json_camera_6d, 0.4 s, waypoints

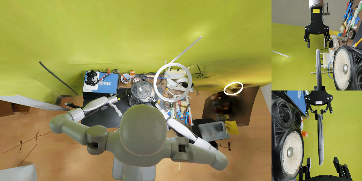R 118 64 1147, -55 -72 42, -2 -49 -87, 56. L -29 20 1177, 93 -33 16, 2 49 87, 11. Camera 1317, 1 -36 -93
{"right": {"position": [0.118, 0.064, 1.147], "rotation": [-0.834, 0.489, -0.255, -0.019, -0.487, -0.873], "gripper": 0.056}, "left": {"position": [-0.029, 0.020, 1.177], "rotation": [0.364, 0.808, -0.463, 0.022, 0.490, 0.872], "gripper": 0.011}}

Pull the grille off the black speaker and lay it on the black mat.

{"right": {"position": [0.153, 0.073, 1.150], "rotation": [-0.832, 0.492, -0.256, -0.025, -0.494, -0.869], "gripper": 0.069}, "left": {"position": [-0.074, 0.055, 1.165], "rotation": [0.419, 0.791, -0.446, -0.016, 0.498, 0.867], "gripper": 0.000}}
